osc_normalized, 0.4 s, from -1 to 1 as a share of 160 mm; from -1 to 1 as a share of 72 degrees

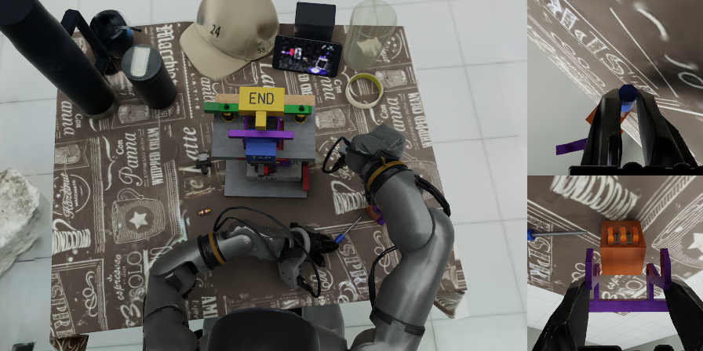R 288 -213 99, -23 -22 -95, 68 -73 0, 53. L 197 -123 25, 7 -78 -63, 55 56 -62, 11. Camera 103 1 873, 27 2 -96, 1 -100 -2

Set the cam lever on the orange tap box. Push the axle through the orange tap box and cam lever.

[0.000, 0.000, 0.000, 0.000, 0.000, 0.000, 0.72, 0.003, 0.003, -0.001, 0.002, -0.002, -0.002, 1.00]
